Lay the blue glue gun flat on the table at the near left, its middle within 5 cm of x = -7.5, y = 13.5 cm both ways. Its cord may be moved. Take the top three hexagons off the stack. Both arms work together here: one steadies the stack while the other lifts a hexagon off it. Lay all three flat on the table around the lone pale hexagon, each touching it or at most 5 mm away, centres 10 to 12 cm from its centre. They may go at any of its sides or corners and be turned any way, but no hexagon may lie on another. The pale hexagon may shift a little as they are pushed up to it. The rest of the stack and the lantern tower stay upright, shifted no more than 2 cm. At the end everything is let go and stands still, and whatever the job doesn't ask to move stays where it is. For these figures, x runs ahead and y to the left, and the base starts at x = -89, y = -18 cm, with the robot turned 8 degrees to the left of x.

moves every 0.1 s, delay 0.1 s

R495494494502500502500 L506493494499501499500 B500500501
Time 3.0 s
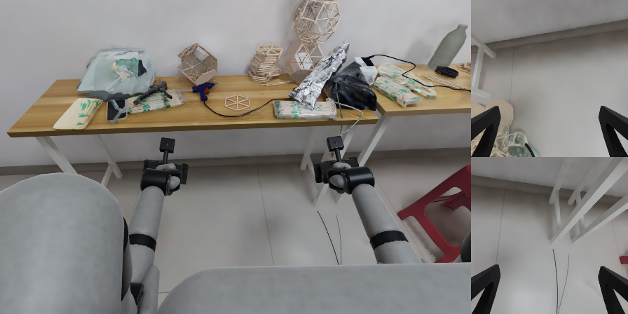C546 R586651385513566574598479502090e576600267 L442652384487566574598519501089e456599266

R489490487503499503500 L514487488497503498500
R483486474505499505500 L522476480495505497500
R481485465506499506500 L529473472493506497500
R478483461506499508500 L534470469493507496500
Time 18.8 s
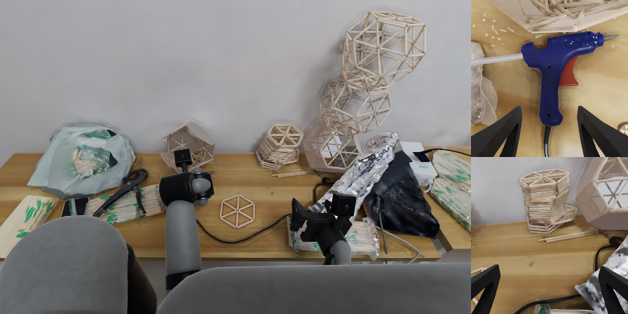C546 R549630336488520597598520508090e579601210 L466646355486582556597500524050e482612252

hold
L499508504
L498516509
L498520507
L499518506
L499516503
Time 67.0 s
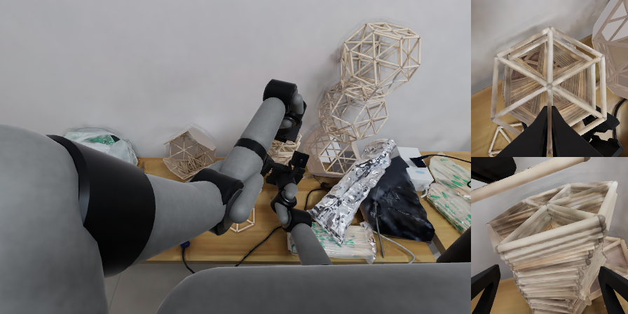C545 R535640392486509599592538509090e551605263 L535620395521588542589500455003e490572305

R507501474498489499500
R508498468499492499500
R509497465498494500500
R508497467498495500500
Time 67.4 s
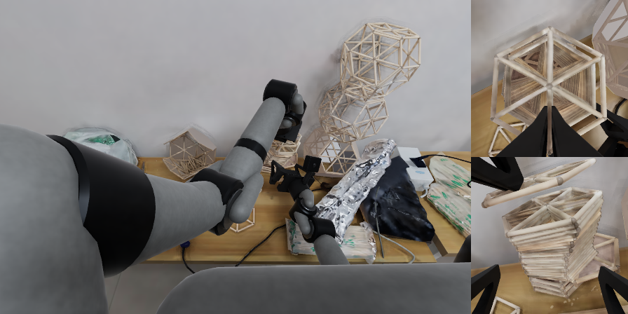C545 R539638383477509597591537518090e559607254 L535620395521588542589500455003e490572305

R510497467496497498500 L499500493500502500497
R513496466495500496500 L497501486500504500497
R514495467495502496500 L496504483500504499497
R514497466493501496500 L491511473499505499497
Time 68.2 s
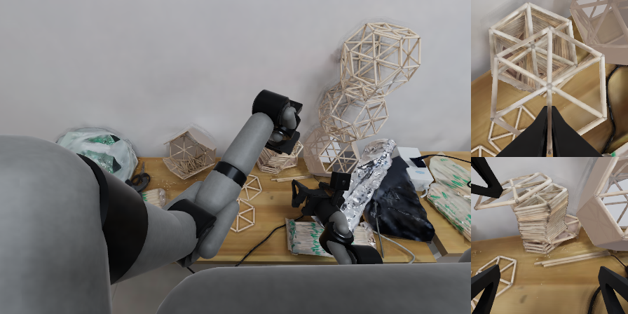C545 R552631358479521595595529514090e570603228 L532619381529586542582500443003e478584296

R514496467494501496500e517485472 L489510462499509499497
R512496467494501496500e517483473 L489518466499508500497
R512496467494501496500 L490525470499507499497
R509496471494501497500 L492527474499505499497
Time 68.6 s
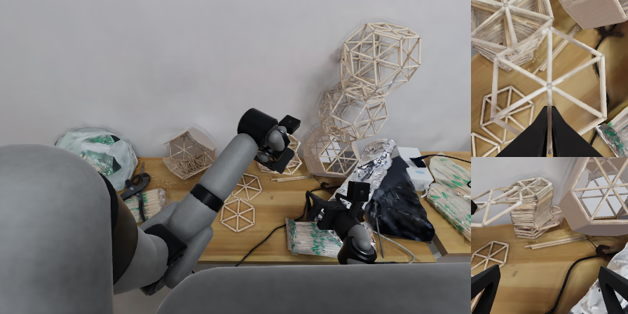C545 R559628346483528595597523510090e577598218 L528623368535585539575499434003e466590288

R505499479495501498500 L494530479500504499497
R503499485497500498500 L497532484500503499497
R502497488498499498500 L495536484499503500497e482501489
R500499493498498499500 L495536485500503500497e482499490
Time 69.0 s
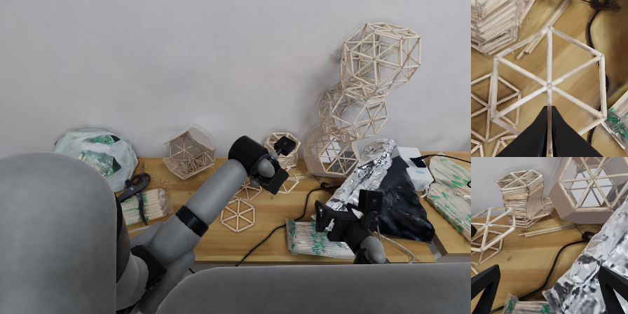C545 R563627338487533593598521506090e589590215 L527634360539584537572498430003e459593281

R497500497498497499500 L492536486500503500497
R498499500 L493529490
R498498500e498500499 L496523490
R499498500e496502498 L498519492499502500497
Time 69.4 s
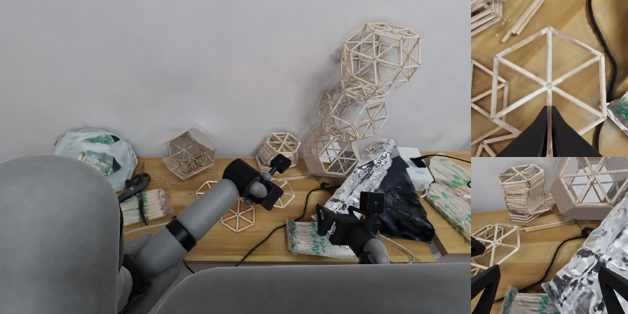C545 R563627337485535593598520508090e599584219 L525646356540584537570498428003e454593278

Re496502498 L499517494
R498499500 L497516495
L498514495
L499511495
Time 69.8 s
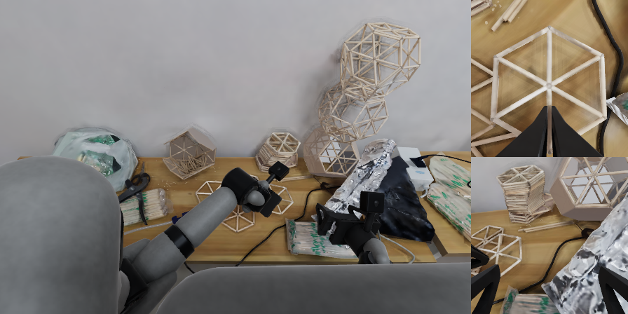C545 R562627337485535593598520508090e599584219 L525650355541584536569498427003e453593277

L500510496
L500510497
L500511497
L501511497
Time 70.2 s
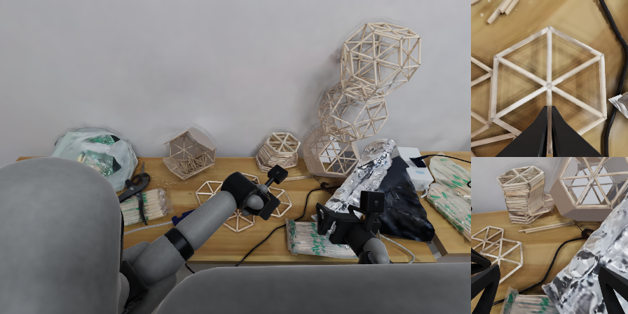C545 R562627337485535593598520508090e599584219 L524653354540584536569498427003e453594276

L501509497
L502505497
L503502498
L502502498
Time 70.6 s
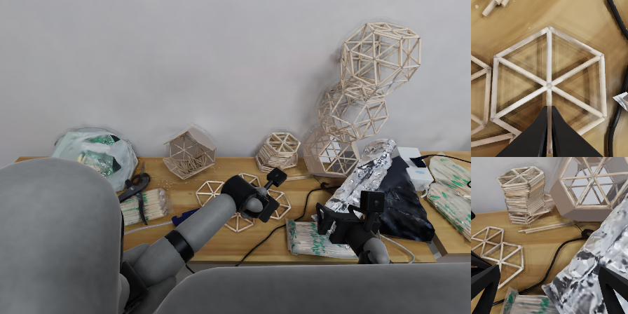C545 R562627337485534593598520508090e599584219 L524655354540584536569498427003e453594276

L502502498
L502502498
L502502498
hold
hold
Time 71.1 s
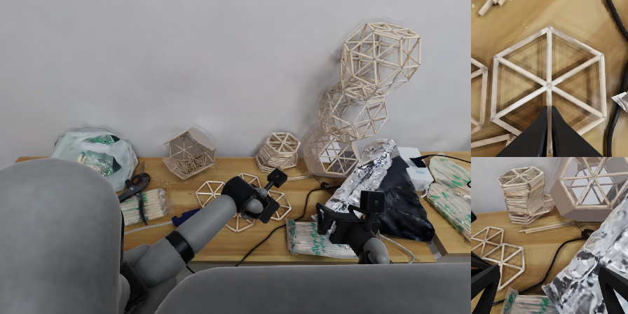C545 R562627337485534593598520508090e599584219 L524656354540584536568498427003e453594276

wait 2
L499503500499501501497
L499505500
L498506500499501502497
L499502502
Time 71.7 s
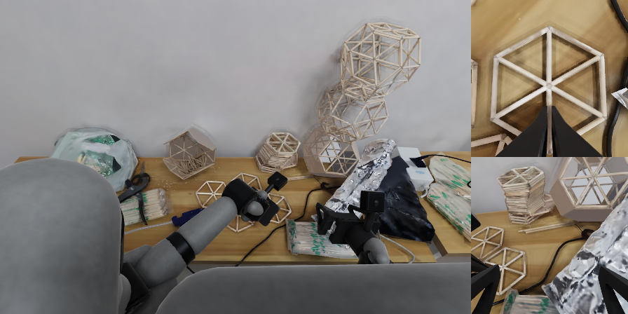C545 R562627337485535593598520508090e599584219 L524659352540585534568497426003e454594276

L499500502
L497500502
L496500501
L495500501
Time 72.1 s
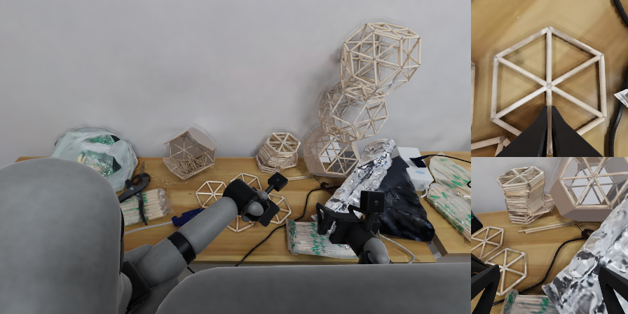C545 R562627337485535593598520508090e599584219 L524659352540585533567497426003e454594276

L495500501
L495500501
L495500501
L495500501
L496500500
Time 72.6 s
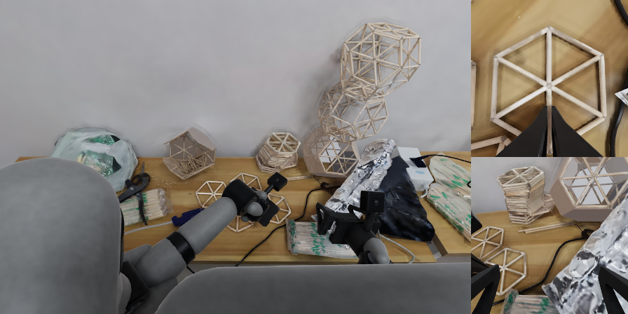C545 R562627337485535593598520508090e599584219 L524659352540585534567497426003e454594276

L498500500
hold
hold
L499499500500500500517
L499498500500500500517
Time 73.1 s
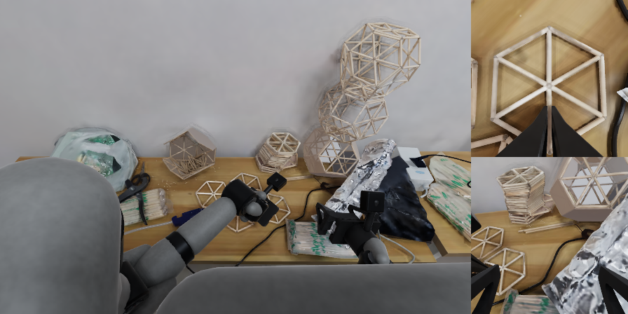C545 R562627337485535593598520508090e599584219 L524659352540585534567498426005e453594276

L500497500500501500513
L501496501
L501485501
L501475500
